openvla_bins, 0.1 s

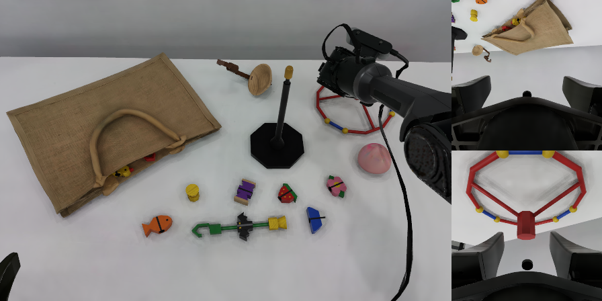R 284 -138 806, 43 -4 90, -78 -52 35, 55. L -285 119 403, 9 -45 89, -99 -9 5, 99. Camera 698, -2 -54 -84

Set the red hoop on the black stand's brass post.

129 128 131 128 128 128 140 128 128 128 128 128 128 255
